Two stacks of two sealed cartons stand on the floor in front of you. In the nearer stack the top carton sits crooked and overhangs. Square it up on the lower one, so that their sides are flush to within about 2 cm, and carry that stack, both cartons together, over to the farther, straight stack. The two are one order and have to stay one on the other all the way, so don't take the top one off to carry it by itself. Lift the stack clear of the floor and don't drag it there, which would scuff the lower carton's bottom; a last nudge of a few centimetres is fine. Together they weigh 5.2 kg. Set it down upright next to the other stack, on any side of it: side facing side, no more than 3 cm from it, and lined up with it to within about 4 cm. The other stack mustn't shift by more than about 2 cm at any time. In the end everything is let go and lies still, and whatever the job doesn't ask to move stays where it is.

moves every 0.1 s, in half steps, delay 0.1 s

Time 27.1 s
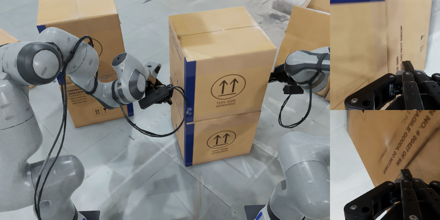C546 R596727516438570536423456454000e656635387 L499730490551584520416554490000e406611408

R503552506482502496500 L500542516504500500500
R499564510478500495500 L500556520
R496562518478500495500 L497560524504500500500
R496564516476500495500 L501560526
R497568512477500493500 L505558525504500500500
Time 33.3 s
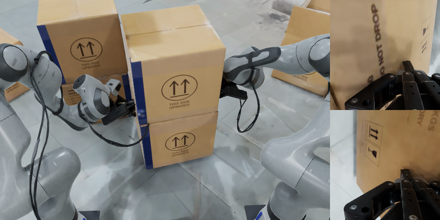C546 R539752513444583501421446471000e624635426 L455751494550582527416554490000e377623414

R362462478499498508500 L502462502503502492500
R374462479499496508500 L516462504505502493500
R362462478499496508500 L504464502505502494500
R360462478499496508500 L502464502503502494500
R374462477499498508500 L514464504503502492500
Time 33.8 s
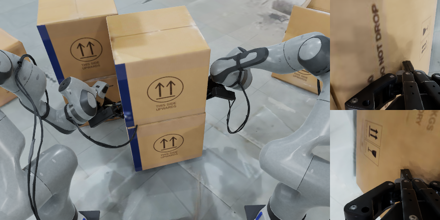C546 R525751511444583500421446470000e616635430 L442751491550582527417554489000e367622406

R360462476499498508500 L502466504503502492500
R358462476501498508500 L498466504505504493500
R370462479501498508500 L511464507505504493500
R362460476501498510500 L503466506505502493500
R360462476499498510500 L502468504503502492500
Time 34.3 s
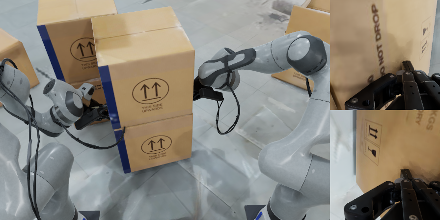C546 R512751510444583500421447469000e609635432 L429751488550582528417554489000e361621399

R372462477499498508500 L513468506503504492500
R362460476499498508500e430498510 L499468506503504494500
R360460474499498508500 L497468508503504492500
R372458475499498508500 L513466510503504492500
R362458472501500508500 L501468508503504492500
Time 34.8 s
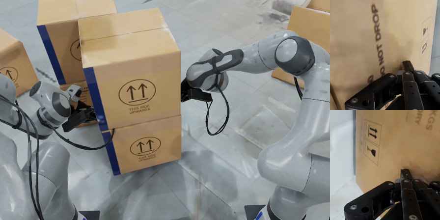C546 R498750508444583499422446468000e601636435 L416751486550582528417555488000e355621391

R358460472501500510500 L497470508503504494500
R370460473499500510500 L509470509503504492500
R360458474499500510500 L501470510503504492500
R358456474499500508500 L497470512503504492500
R370456475499500510500 L507470513503504492500
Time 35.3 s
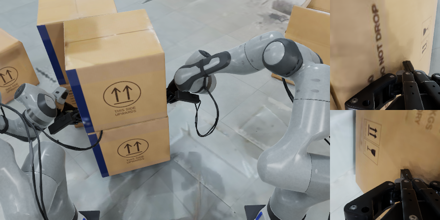C546 R485750506444583500422446468000e592638436 L403751483550582528417555487000e351622383

R360458476499500510500 L498472514503504494500
R360460478501500510500 L498474516503506494500
R376458478499500510500 L512474519501506494500
R370456477499500510500 L506476519501504492500
R367456481499500510500 L506478519501504492500
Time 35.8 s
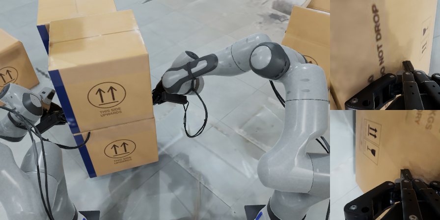C546 R472750505443582500422446469000e583640437 L389750483549582528417554487000e349622378

R363456482501500510500 L501478522503504492500
R361456482501500510500 L497476524503504492500
R375454482499500510500 L511476523501504492500
R385454481499500508500 L523476525501504492500
R397462482499500510500 L533484524501504492500
